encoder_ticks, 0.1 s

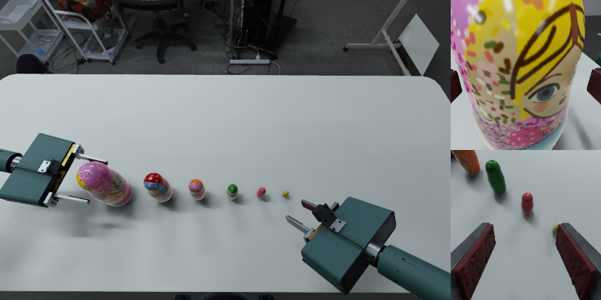R joints 140 -67 14 145 -5 -89 -138, 451 -161 119, 56 49 -67, 66 -75 0, 42. L joints -123 -59 94 -100 -107 93 79, 526 308 114, -15 -95 -26, -99 15 1, 86. Base. Head 0 62. Camera 352 0 589, 47 0 -88, 0 -100 0
3635,1291,2210,3700,1994,1032,478,42,648,1378,3114,910,828,3110,2946,86,0,0,2048,2048,2753

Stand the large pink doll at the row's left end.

3635,1291,2210,3700,1994,1032,478,41,641,1390,3102,916,813,3122,2943,86,0,0,2048,2048,2751
